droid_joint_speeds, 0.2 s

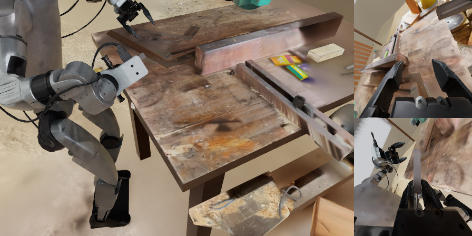R joints -14 -54 -19 1 53 77 74, 236 -173 128, 26 93 -24, 46 -34 -82, 14. L joints -54 55 -34 -44 -37 59 -14, 302 2 154, 57 -68 -46, -79 -29 -54, 55. Camera 296 -749 497, 10 71 -70, 99 -13 1

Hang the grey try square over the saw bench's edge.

[0.16, -0.24, -0.04, -0.28, -0.10, -0.01, -0.55, 1.00, 0.02, 0.12, 0.01, -0.04, 0.04, -0.04, -0.05, 0.31]
